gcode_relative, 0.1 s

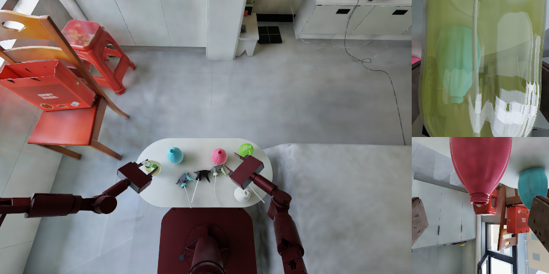R 445 -120 162, 61 57 -55, -70 72 -2, 74. L 431 290 114, 63 -46 -63, 60 80 1, 63. Base. Head 0 70. Camera 271 1 977, 35 0 -94, 0 -100 0

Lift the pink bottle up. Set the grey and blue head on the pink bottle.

T1 G91 G1 X7.5 Y7.7 Z-10.0 A0.3 B0.3 C-0.2 S74.0
T2 G91 G1 X0.0 Y0.0 Z0.0 A0.0 B0.0 C0.0 S22.8
